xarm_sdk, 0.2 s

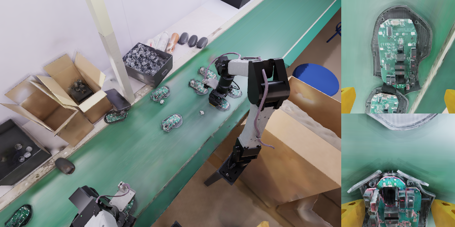R 260 -429 13, 0 1 -100, 6 -100 -1, 65. L 207 261 59, -1 0 -100, -96 -27 1, 90. Camera 80 115 811, 33 -34 -88, -72 -70 0
right.set_servo_cartesian([259.9, -428.8, 13.1, -179.3, 0.1, 3.2])
right.set_gripper_position(588)
left.set_servo_cartesian([206.8, 260.6, 59.4, 179.5, 0.2, -74.5])
left.set_gripper_position(811)

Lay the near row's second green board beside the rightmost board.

right.set_servo_cartesian([260.7, -428.6, 15.2, -179.3, 0.1, 3.2])
right.set_gripper_position(720)
left.set_gripper_position(806)
